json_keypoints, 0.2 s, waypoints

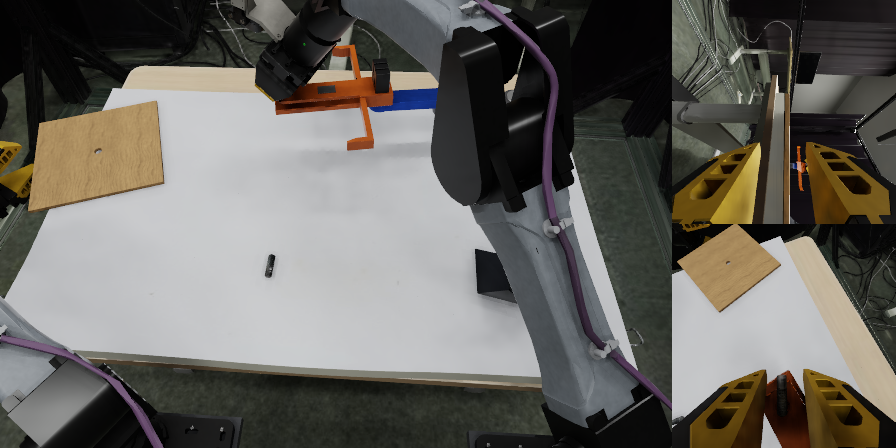R 475 132 123, 22 56 -80, 93 -38 -1, 31. L 421 563 -1, 89 -46 -1, 2 2 100, 40. Camera -85 -3 556, 58 6 -81, 6 -100 -3
{"right": {"points": [448.4, 65.0, 219.2, 451.7, 141.9, 123.6, 499.1, 122.4, 123.3]}, "left": {"points": [314.6, 618.4, -0.5, 421.6, 563.7, 28.8, 420.4, 562.2, -31.4]}}

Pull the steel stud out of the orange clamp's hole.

{"right": {"points": [447.2, 65.9, 217.2, 450.3, 142.6, 121.6, 497.0, 123.6, 121.2]}, "left": {"points": [314.6, 618.4, -0.6, 421.6, 563.7, 28.9, 420.4, 562.2, -31.8]}}
